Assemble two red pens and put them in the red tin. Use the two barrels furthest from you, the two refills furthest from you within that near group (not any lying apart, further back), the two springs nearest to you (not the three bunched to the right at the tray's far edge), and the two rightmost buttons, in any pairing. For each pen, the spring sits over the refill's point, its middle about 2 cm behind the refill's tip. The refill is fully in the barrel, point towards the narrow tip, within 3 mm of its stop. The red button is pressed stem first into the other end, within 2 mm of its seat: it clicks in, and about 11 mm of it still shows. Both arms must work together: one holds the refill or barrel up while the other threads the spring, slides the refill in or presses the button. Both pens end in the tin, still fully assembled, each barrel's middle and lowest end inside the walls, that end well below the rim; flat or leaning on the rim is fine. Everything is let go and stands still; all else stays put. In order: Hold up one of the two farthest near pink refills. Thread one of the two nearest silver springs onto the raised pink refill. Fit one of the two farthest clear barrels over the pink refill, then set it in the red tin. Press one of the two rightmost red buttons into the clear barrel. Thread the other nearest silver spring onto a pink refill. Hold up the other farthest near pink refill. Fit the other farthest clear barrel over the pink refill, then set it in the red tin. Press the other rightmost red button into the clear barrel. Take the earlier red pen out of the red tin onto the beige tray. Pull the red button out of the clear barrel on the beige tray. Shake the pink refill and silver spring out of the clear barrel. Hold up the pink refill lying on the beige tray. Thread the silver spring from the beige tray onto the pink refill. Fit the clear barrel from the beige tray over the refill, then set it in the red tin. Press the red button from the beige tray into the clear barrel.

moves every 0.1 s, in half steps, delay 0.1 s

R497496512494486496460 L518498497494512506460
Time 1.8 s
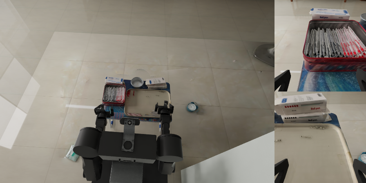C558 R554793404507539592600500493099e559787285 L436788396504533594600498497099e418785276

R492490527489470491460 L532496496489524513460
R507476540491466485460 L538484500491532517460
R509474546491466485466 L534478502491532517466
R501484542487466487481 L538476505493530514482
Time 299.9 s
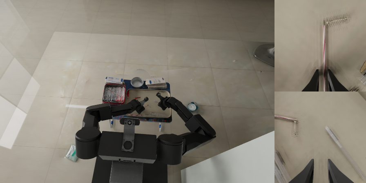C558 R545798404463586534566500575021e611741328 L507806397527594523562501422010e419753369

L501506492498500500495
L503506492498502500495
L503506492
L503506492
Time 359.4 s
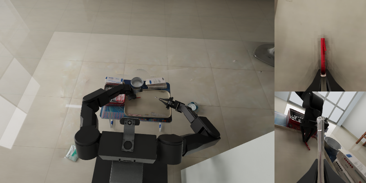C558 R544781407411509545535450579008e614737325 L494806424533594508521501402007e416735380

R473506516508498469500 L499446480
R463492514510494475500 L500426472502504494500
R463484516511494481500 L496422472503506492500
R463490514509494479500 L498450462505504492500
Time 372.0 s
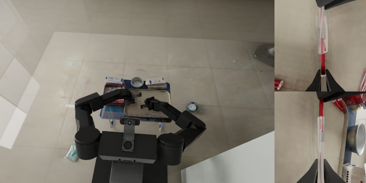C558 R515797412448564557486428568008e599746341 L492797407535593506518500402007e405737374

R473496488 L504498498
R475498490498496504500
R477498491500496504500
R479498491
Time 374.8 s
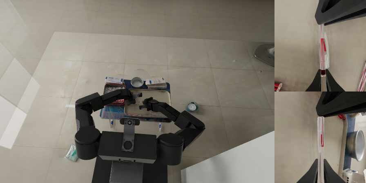C558 R511797410445563555487428568008e598747341 L493797407536593506517500401013e405737374

L496502502500500502513
R506500504
R506500506
R506500506
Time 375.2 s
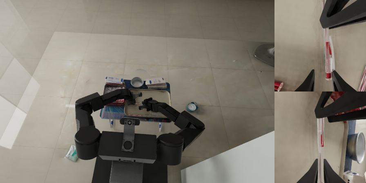C558 R510797409445563555486428568008e598747341 L493797407535593506518500402026e404737374

R506500506
R506500506 L476488494
R506500506 L451472487
R509502507 L430468479
R521508511500506496500 L418476475502500500500
R531506514500506496500 L420492479
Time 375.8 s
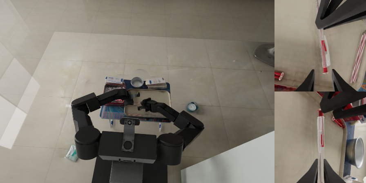C558 R507796408443562554486428568008e597747342 L486790403538592507515501401026e396735371

R529506512500506496500 L418498473498500502500
R525506510500506496500 L419504463
R523506509 L411506462496500504500
R495494512490510499500 L409506464
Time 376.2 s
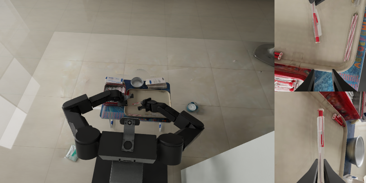C558 R509797409444563554486428568008e597748342 L474788398540591507513501401026e385732364

R465482516482516503500 L411502462496500502500e432488442
R435462524489514509500 L413502462e434488440
R417452523489512511500 L413504462496498502500
R427452525487514509500 L413500462
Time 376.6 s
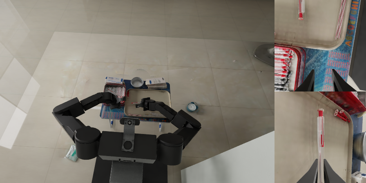C558 R503797409451571551496440580008e591750345 L462786391542590505511501401026e373729355

R436452532488514507500 L411502464498498504500
R434454530488514507500 L413502462498500502500
R430454529487516509500 L411502460
R429456525487514509500 L409502464498498506500
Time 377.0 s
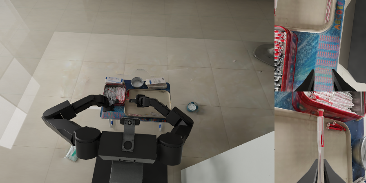C558 R493792412455576547508451587008e581753351 L450784384545589504508500400026e364723346

R426456529485516509500 L436506478498498506500
R422458531483520509500 L463510490497496508500
R434462526488512507500 L480510495498498506500
R431470523487512509500 L484510495
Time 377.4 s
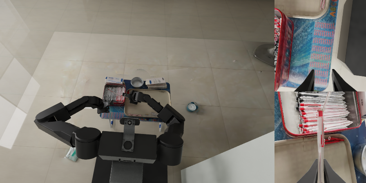C558 R480787415457580542521463591008e568756357 L444784382544590505509501400026e360719341

R432476529482520507500e417508525 L482510495498498506500
R433476522486514507500e425506521 L482510495496498506500
R421478517485512511500 L486510497
R429492523480518507500 L490508499
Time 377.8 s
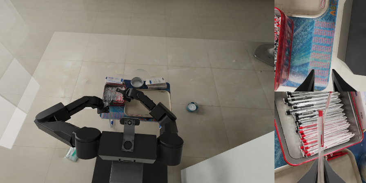C558 R470786418460584537533476591008e555757360 L443784382544590504508501400026e360720341

R437490524484514505500 L492506499
R427486519486512507500 L492504499
R427492525482520507500 L492504499
R433494520484514507500 L492504499
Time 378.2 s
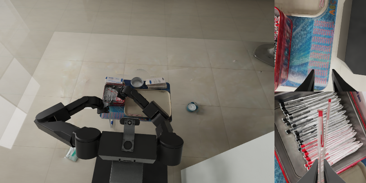C558 R459789422462587531547489588008e543756363 L443784382543590504509500400026e360719341

R437502514486510507500e444468526 L496502500
R453514519486514505500e453466523
R469512516492508497500
R470512502
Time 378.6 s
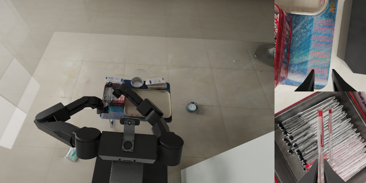C558 R452793425462589526555499583008e534753366 L442784382543590504509500400026e360719340

R476512502
R484514503
R484504499e493482512
R480500497e495482512
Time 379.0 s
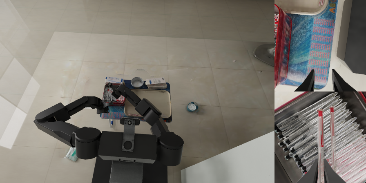C558 R450797424461589524556502583008e532752366 L442784382543590504509500400026e360719340

R488496505506496500500
R495498510
R495500508
R494504506
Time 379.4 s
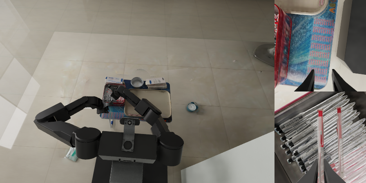C558 R449799424460588525555501583008e531751367 L442784382543590504509500400026e360719340

R496506504e497484510
R496504502e497482512
R498494506
R501486512
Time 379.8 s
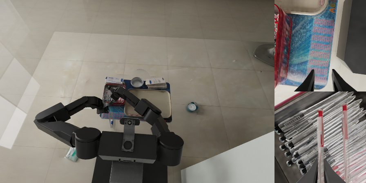C558 R448802423461589525554500584008e531750367 L442784381543590504509500400026e360719340

R501486512
R499486510
R499486510
R501488508
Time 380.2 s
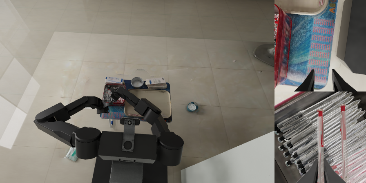C558 R448801424461588525554500584008e531750367 L442784381543590504509500400026e360719340

R498494504
hold
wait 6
R498502500
R498504498
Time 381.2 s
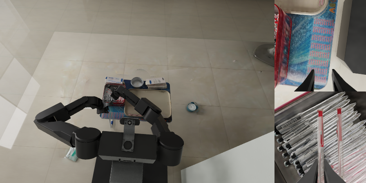C558 R448800425461588526554499584008e531749368 L442784381543590504509500400026e360719340

R500506500
R500508498
R500508498
R500504498e500492504
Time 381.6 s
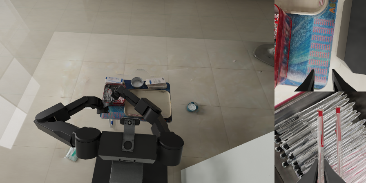C558 R448801425461588526555499584008e531749368 L442784381543590504509500400026e360719340

R500504498e500494504
hold
hold
hold
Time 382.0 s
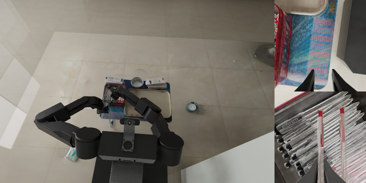C558 R447801424461588526554500584008e530748368 L442784381543590504509500400026e360719340

hold
hold
R502502500500500500514
R502502500500500500512
R502500500500500500508
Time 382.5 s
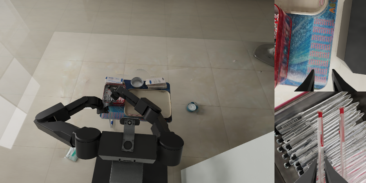C558 R447801425461588526554500584019e530748368 L442784381543590504509500400026e360719340

hold
hold
hold
hold
hold
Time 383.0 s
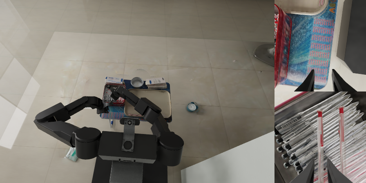C558 R448801425461588526554500584019e531748368 L442784381543590504509500400026e360719340

R500470500
R500440500
R498414500
R496402502504498506500
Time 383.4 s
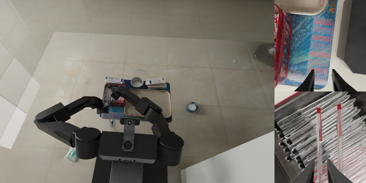C558 R450795424463590525555499584019e534748369 L442784381543590504509500400026e360719340

R518420493504496506500
R541440485
R553458484
R555470480e568498496
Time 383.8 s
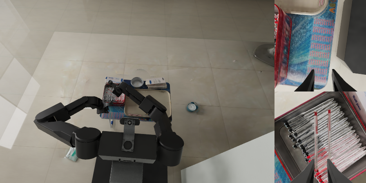C558 R458783424463589526554498584019e543746370 L442784381543590504509500400026e360719340

R550480471e568498494
R564488470
R537492478
R532492476
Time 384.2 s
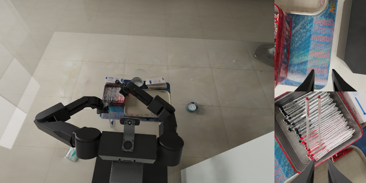C558 R471779421462588528555497584019e556746368 L442784381543590504509500400026e360719340

R542494465
R564494466
R545500479e551490489
R534496476e548484491
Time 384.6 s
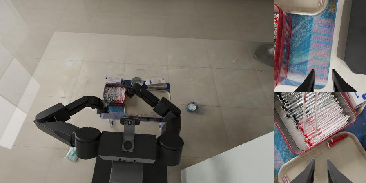C558 R481778417461588527556500583019e567746364 L442784381543590504509500400026e360719340

R546494469
R565480476
R543488483
R537488480
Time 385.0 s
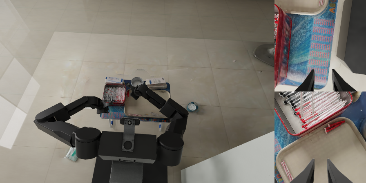C558 R492777414463589527555498583019e578744361 L442784381543590504509500400026e360719340

R542490471e551478481
R560492470e564474474
R553500481
R527490484
